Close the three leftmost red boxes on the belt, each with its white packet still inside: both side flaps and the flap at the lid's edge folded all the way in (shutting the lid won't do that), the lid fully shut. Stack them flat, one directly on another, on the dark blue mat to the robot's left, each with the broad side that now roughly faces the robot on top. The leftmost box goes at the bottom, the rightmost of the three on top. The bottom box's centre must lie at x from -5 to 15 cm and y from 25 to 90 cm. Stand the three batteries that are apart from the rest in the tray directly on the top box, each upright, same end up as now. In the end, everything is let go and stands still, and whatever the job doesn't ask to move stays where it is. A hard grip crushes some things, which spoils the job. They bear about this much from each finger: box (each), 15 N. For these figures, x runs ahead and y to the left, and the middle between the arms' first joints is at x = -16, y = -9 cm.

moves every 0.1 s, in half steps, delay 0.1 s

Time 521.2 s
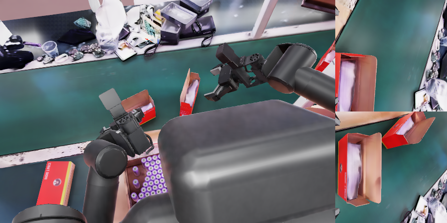C561 R530679380432571519528501596106e620618306 L458681347465573558583496555106e452657238

L579490524503506507500e513500541
L558492515501506506500e511500530
L533494510e507500519
L515498505e503500509
L504500503
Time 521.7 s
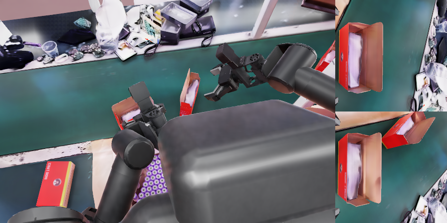C561 R530679380432571519528501596106e620618306 L472679351463571560585500552106e455657246

hold
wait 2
R491506496 L491508506
R483514495 L484514511
R479520492 L475518512
R481522492 L476516510
